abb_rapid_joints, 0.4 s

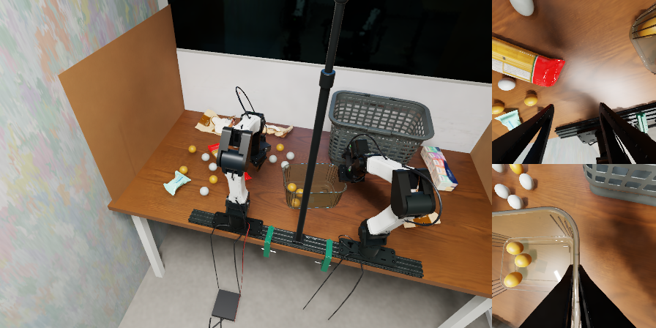R joints 20 71 41 -29 -5 7, 282 -136 122, 47 25 -85, 27 -95 -13, 7. L joints -3 79 61 -70 -1 26, 231 246 146, 5 3 -100, -45 -89 -5, 60. Camera -691 41 1022, 71 18 -68, 25 -97 0
T_ROB_R: MoveAbsJ [19.9,70.5,41.1,-28.7,-4.7,6.9], vmax, fine, tool0;
T_ROB_R: g_MoveTo 7.0;
T_ROB_L: MoveAbsJ [-2.6,79.0,60.7,-69.6,-0.9,25.6], vmax, fine, tool0;
T_ROB_L: g_MoveTo 59.7;

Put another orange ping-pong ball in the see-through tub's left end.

T_ROB_R: MoveAbsJ [20.0,70.9,41.2,-29.2,-4.6,7.0], vmax, fine, tool0;
T_ROB_R: g_MoveTo 0.0;
T_ROB_L: MoveAbsJ [14.3,78.0,58.3,-65.8,-1.7,32.6], vmax, fine, tool0;
